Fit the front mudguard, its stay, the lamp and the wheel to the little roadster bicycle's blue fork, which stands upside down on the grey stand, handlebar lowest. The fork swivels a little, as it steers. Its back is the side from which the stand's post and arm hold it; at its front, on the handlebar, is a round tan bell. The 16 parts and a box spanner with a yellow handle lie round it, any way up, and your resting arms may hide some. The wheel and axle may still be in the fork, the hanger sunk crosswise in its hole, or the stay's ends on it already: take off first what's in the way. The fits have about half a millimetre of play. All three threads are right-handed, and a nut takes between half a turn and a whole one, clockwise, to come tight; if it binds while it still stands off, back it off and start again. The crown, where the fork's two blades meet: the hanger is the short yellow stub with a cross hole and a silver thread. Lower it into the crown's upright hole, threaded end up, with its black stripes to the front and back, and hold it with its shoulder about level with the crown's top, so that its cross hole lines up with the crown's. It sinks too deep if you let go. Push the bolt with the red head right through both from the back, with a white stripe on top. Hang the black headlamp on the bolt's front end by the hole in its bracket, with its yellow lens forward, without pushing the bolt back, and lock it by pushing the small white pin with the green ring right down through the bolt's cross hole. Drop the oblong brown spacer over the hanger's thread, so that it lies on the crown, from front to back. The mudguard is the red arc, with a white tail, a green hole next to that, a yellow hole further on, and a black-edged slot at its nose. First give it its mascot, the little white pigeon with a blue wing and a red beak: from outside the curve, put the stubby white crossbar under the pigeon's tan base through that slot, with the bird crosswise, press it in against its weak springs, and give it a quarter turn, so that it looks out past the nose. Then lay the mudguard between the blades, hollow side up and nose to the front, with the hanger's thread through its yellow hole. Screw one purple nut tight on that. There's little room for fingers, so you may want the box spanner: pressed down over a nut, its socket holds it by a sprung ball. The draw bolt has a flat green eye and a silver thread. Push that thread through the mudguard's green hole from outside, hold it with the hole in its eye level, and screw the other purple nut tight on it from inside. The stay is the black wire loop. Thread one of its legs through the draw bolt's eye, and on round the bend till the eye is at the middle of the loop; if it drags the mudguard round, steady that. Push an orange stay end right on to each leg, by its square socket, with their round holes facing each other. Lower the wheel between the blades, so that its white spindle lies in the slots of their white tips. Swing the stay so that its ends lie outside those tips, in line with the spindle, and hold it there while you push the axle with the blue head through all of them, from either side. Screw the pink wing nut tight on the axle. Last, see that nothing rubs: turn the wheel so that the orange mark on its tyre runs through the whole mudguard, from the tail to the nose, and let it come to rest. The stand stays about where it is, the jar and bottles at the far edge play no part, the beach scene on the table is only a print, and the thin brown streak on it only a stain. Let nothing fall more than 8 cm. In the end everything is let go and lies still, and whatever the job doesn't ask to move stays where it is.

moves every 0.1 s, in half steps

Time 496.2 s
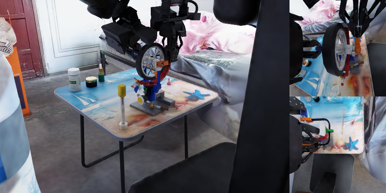C524 R527570486499600499565500424005e571469525 L492570503518583553435550443019e451486402

L497502504
L499500504
L499498504
L499498504
L499498504
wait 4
R500502500502500498496
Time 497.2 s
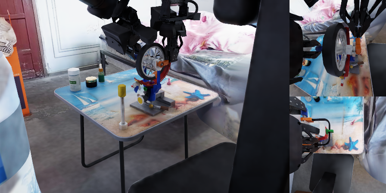C524 R527570486499600499565500424005e571469525 L492570504518583553436550442019e451486403

L500498500
hold
L502498498
R500500498 L502498498
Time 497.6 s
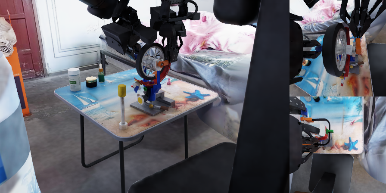C524 R527570486500600500565500424005e570469524 L492570504517583553436550442019e451486402

R500500500 L503498496
R500502500 L504498497
L504498497
L505500495
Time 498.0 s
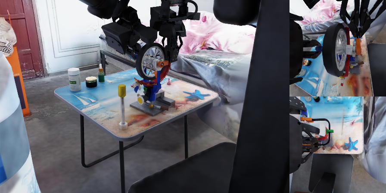C524 R527570486500600500565500424005e570469524 L492570503517583553436550442020e451486402

R502502500 L507500495
R502500502 L507500495
L507500495
R500498500 L507500495
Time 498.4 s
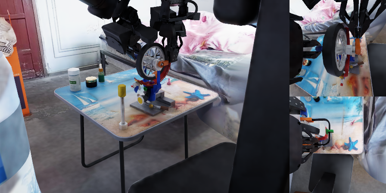C524 R527570486500600500565500424005e570469524 L492570503517583553436550442020e451486402

L507500493
R500500500 L509500493
L509500493
L509502491
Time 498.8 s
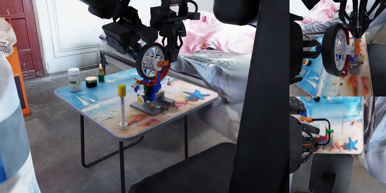C524 R527570486500600500565500424005e570469524 L492570503517583553436550442020e451486402

L511502491
L500500500500500500490
L500500500
hold
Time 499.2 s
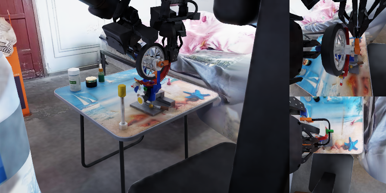C524 R527570486500600500565500424005e570469524 L492570503516583554436550442020e451486401

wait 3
L504502497
L506504497
L506504497
L509504495505500493490
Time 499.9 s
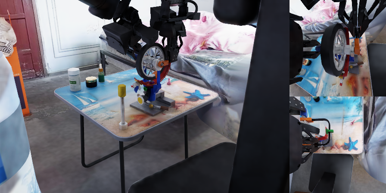C524 R527570486500600500565500424005e570469524 L492570503517582555437551442020e451487401

L511504493512502483490
R500498500 L509504493517502480490
L507504495517500478490
R498498500 L504502499517500478490
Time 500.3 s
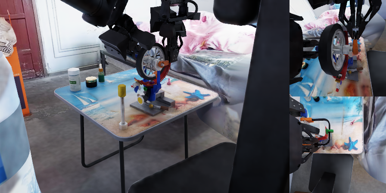C524 R527570486500600500565500424005e570469524 L493570502526573563443564449019e451489396

R498500498 L504502499519500478490
R498500500 L502502500517500480490
R500500500 L502502498515500480490
L502502500503500496490
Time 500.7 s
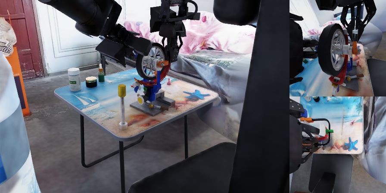C524 R527570486500600500565500424005e570469524 L493570502536561571454578457019e451492392

R502500500 L502502498488500513490
L502500500483502520490
R502498500 L502500500483502520490
L502500498481500520490
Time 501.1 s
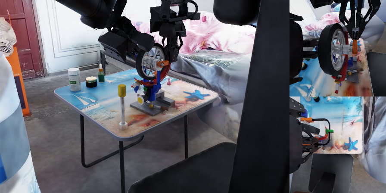C524 R527570486500600500565500424005e570469524 L493570502527572563444566449019e451489395

R500498500 L502500498481500522490e499472536
L504500499483502520490e501472538
R498498498 L504500499483502518490
R498500498 L502500498483502518490
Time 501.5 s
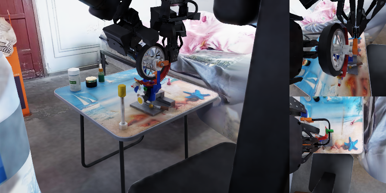C524 R527570486500600500565500424005e570469524 L493570502516583553436550442019e451485401

L502500498483502518490
R500500500 L502500498497500504490
L504500501512500487490
L502502498508500489490
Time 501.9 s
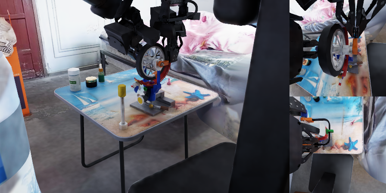C524 R527570486500600500565500424005e570469524 L493570502515583553435549442019e451485403

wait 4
L502500498
L503500496
L505500495
L505500495
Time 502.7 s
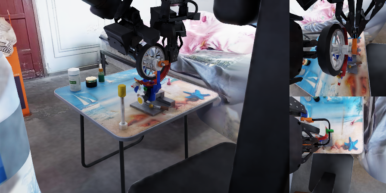C524 R527570485500600500565500424005e570469524 L493570502517583553436550442019e451485402

L507502495
L507502493
L507502493
L507502493
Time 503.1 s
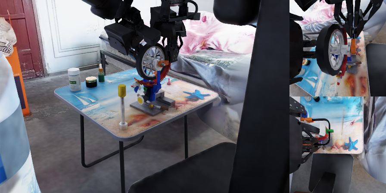C524 R527570485500600500565500424005e570469524 L494570501516583553436550442019e451485402

L505502495
L504502497
L504502497
L504502497
L504502497
L504502497
L504502497
L503502496
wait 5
L500500500
hold
hold
hold
L500500502
L497502504
L497502504
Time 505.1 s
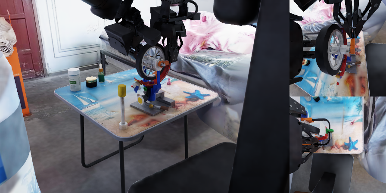C524 R527570485500600500565500424005e570469524 L494570501517583553436550442019e451485402

hold
hold
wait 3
R500500500500500500514
R500500500500500500514
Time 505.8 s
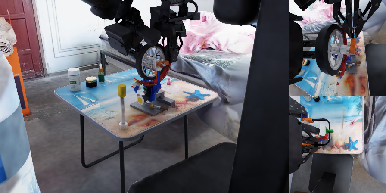C524 R527570486500600500565500424010e570469524 L494571501517583553436550442019e451485402

R500500500500500500512
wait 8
L498498500
hold
hold
hold
hold
hold
hold
hold
R500486500
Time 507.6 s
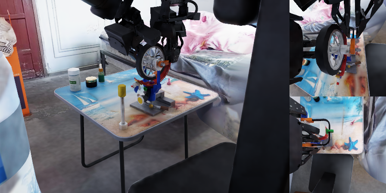C524 R528570485500600500565500424017e570469524 L494570501517583553436550442019e451485402

R500472500
R498454502496504501500
R498442502490508501500
R498456500482516500538
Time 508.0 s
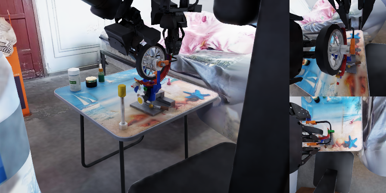C524 R528561485501600494562495422022e573465526 L494570501517583553436550442019e451485402

R496474499476522501538
R498486498472526500528
R501488496470526500510
R501488496470524498500
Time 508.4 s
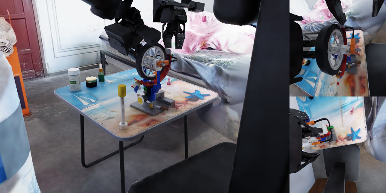C524 R528558483499597474548478415055e582466530 L494570501517583553436550442019e451485402

R500488500472526498500
R498486502472526498500
R497486504472526498500
R497486506472526498500
